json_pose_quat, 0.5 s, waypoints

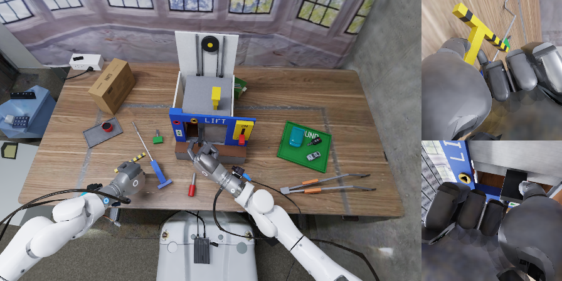R 506 39 153, 99 12 -11, 2 -79 -61, 19, tips -50 -146 237, -47 -174 236, -21 -141 139, -5 -146 136, 10 -156 126. L 408 296 75, 62 45 -65, 58 -82 -1, 15, tips -43 150 224, -43 174 224, -19 147 133, 2 149 132, 19 156 121. Camera 150 12 880, 44 -1 -90, 1 -100 2
{"right": {"position": [0.506, 0.039, 0.153], "rotation": [0.254, -0.717, 0.202, -0.617], "gripper": 0.019, "thumb": [-0.050, -0.146, 0.237], "index": [-0.047, -0.174, 0.236], "middle": [-0.021, -0.141, 0.139], "ring": [-0.005, -0.146, 0.136], "little": [0.010, -0.156, 0.126]}, "left": {"position": [0.408, 0.296, 0.075], "rotation": [0.133, -0.866, -0.273, -0.397], "gripper": 0.015, "thumb": [-0.043, 0.150, 0.224], "index": [-0.043, 0.174, 0.224], "middle": [-0.019, 0.147, 0.133], "ring": [0.002, 0.149, 0.132], "little": [0.019, 0.156, 0.121]}}

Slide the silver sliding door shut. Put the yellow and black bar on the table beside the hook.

{"right": {"position": [0.507, 0.074, 0.154], "rotation": [0.257, -0.717, 0.201, -0.615], "gripper": 0.000, "thumb": [-0.050, -0.145, 0.237]}, "left": {"position": [0.402, 0.318, 0.035], "rotation": [0.142, -0.851, -0.309, -0.401], "gripper": 0.000}}
